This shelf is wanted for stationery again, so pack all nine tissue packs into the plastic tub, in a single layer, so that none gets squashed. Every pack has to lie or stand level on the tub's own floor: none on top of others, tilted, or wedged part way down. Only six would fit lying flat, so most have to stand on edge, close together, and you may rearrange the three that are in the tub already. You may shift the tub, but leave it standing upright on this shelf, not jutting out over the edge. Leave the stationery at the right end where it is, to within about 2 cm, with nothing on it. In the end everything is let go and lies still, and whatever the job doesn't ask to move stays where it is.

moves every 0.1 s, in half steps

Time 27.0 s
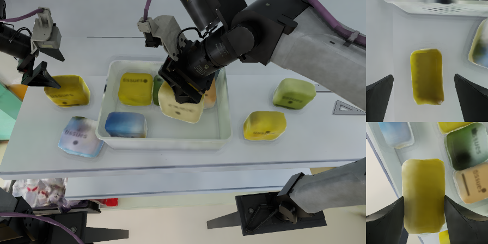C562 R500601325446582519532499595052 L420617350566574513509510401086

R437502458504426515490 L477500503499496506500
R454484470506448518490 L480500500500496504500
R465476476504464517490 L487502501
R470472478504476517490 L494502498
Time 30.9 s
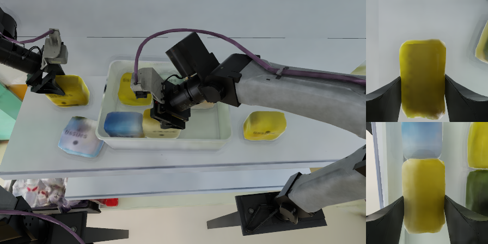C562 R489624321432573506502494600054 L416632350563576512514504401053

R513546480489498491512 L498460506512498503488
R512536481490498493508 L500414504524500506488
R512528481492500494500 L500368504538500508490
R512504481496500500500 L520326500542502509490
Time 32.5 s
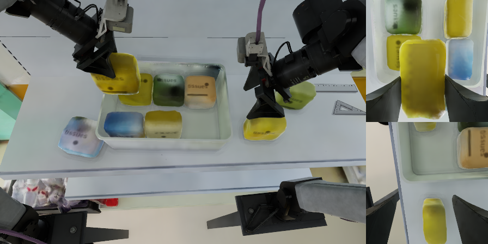C562 R542601322434575506508500600079 L464597339565576504503503400053

R627534528509480499500 L518524479489500500490
R612570524507482499505 L514514482494502499490
R596590519506482496500 L514512482494504499490
R566592504500484496500 L512510481496504498490
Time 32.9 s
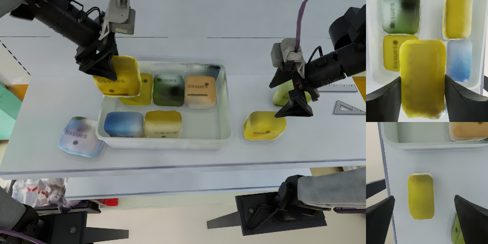C562 R560609327435576507505495600084 L465599339565576503504501400053

R543588490493486497500 L512510483496504498490
R522562483490490498500 L511506485
R512542481488496502500 L507496490
R506530481488498502500 L504494495
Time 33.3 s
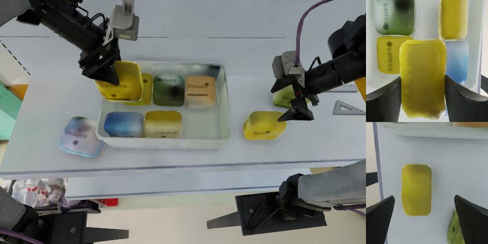C562 R564614328436577506499492600084 L466601337564577501503499400053

R504530480486500503500 L503490497
R502528479486502503500 L503490497
R502528479486502503500 L503490497
R502522486488502502500 L502490496
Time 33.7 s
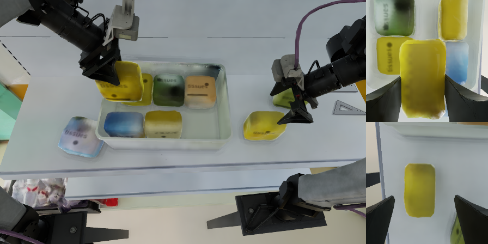C562 R564617327436577503499495600084 L466601337565576501503499400053

R501514492493500501500 L501492498
R502506496 L501494498
hold
hold
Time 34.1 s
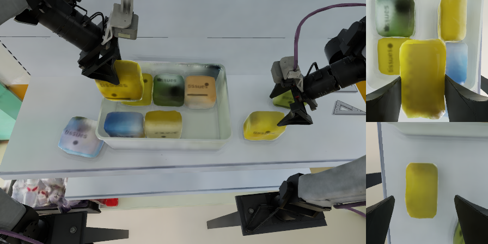C562 R565618326436576502499497600084 L466600337565576501503500400053

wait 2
R500510496 L503508499499502502490
R499518493497502501500 L506514496
R499536491 L510522498499504502490
R501546494498502499500 L509524495497504503490
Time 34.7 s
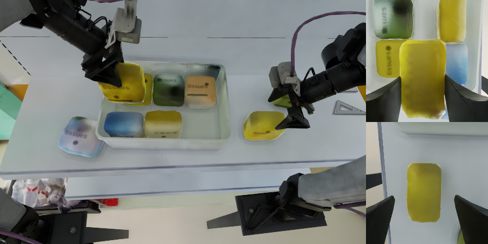C562 R564622325435576501500498600084 L467602336565576500501499400053

R501552494 L505516498
R499552497 L502512501
R499542497 L498510504
R499530497 L498510504
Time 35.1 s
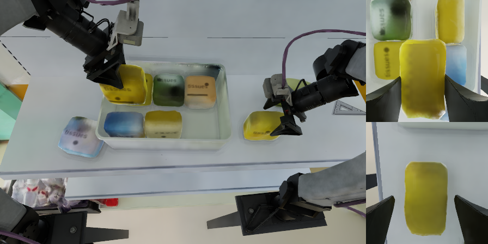C562 R564631324435576501500499600084 L468602336565576499500499400053

R500516500 L498512504
R499506502 L498512504
R501502503502500501487 L497518503
R500500504502500501487 L497524501
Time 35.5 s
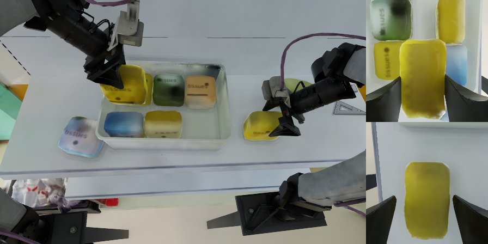C562 R564632324435576501500499600080 L468603336565576499500499400053

R500500504502502501483 L497532497
R498500504500500500491 L498534495
R499500502500500500483 L496534489
R499498502500500500488 L496532485
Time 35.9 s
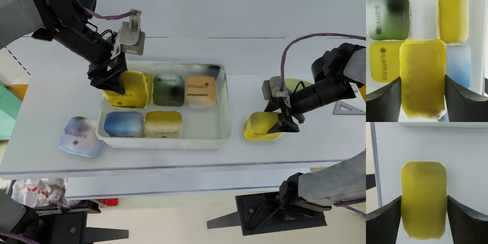C562 R565632324435576501500499600058 L468609335565576499500499400053

R499498502500500500481 L484550491
R499498502500500500484 L473560502
R498482504510500498487 L472562503
R499468506518500494488 L475564502
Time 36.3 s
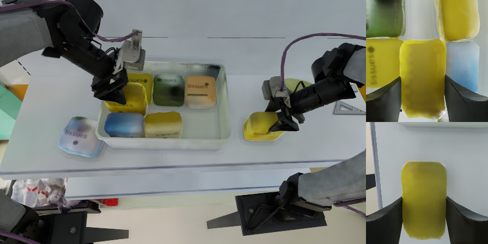C562 R565632324436577502500498600053 L467620334565576498499498400053

R499430508530500491488 L478564501
R499400508537502490490 L482566501
R489372506529502493490 L484554502
R484354513522502494490 L484544502
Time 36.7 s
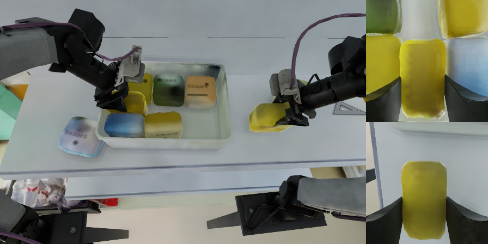C562 R564617324439578513500484599053 L466628334565576499499500400052

R459358511510504498490 L494532498497502501490
R439368506499504502490 L504526491496504500490
R408402496491508505490 L504520491496504500514
R388430491487512505490 L501520494496502500513
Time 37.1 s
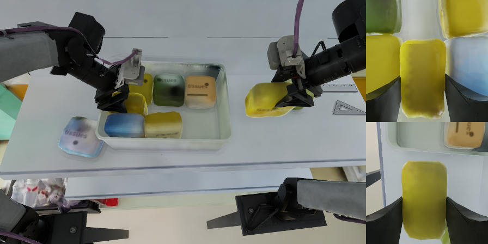C562 R552599325439578510496484599053 L466629334565576500499501400060

R372470480480514507490 L500508496498502499509
R366488478477520508490 L499500493500502500500
R375504473475522507490 L500474496507502499500
R385518464472524505490 L499450497515502496500
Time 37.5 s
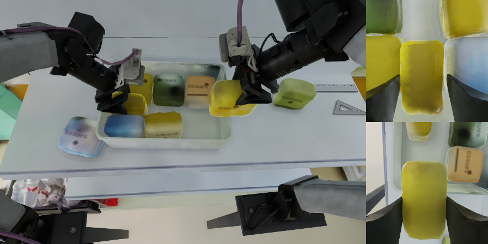C562 R529598324435576507496488599053 L466628334566576501499502400064

R418518467473522502490 L492420488518498494500
R442512473476520501490 L486404477518496494500
R471508486483516499490 L461414444507482499495
R487504490490510498490 L439430419497468501495
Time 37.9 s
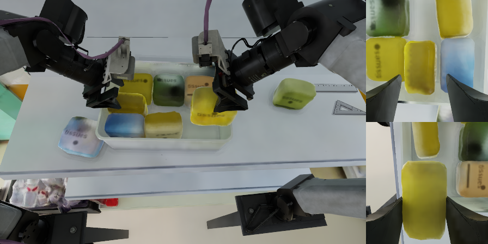C562 R520600320435576503503498600053 L464613328568573509501512401061

R498502495494508498490 L412468399488452503491
R497500497 L391496403483438504493
R497500497 L382538430478434506490
R497498497 L387562460476434505494
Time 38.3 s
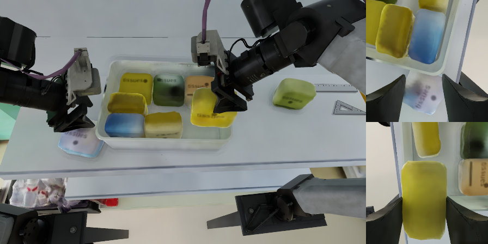C562 R520600320436577504505500600053 L449612313564573524528506404050

R496498498 L412568493479448504495
L436558512483460504500
L461532514490476502500
L475522507492484503500
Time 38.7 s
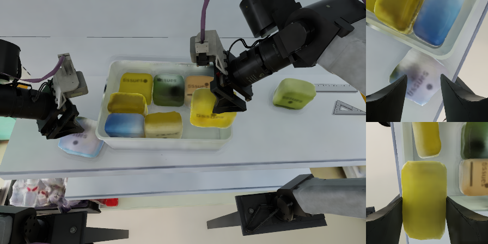C562 R519600320436577504506500600053 L441618313560574531545501411047

L481518503494490504500
L483514504494492504500
L483512504494492504500
L483512504496492505500
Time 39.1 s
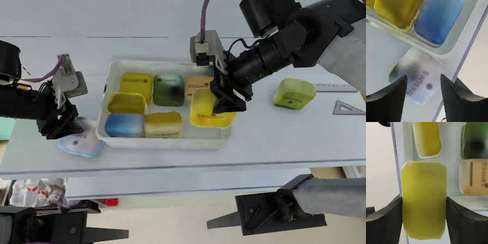C562 R519600320436577504506500600053 L441619313559574531546500411047

L486510503496494505500
L491508501497496503500
L496506500
hold
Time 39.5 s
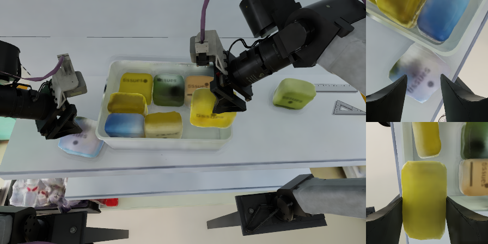C562 R519600320436577504506500600053 L439620314557576531548499413047

hold
hold
R499502497501498503490 L492520503500498500500
R497506497 L484540506502496501500
R494516493501494503490 L486554503
